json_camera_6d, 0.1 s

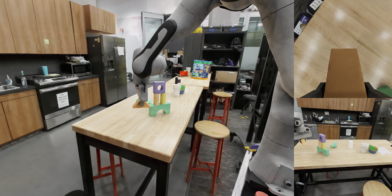R -31 26 806, -1 96 29, -19 -29 94, 30. Camera 405, 2 -96 -29
{"arm": {"position": [-0.031, 0.026, 0.806], "rotation": [-0.982, 0.048, -0.183, -0.190, -0.286, 0.939], "gripper": 0.030}}

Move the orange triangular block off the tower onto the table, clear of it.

{"arm": {"position": [-0.040, 0.073, 0.820], "rotation": [-0.983, 0.032, -0.180, -0.181, -0.293, 0.939], "gripper": 0.029}}
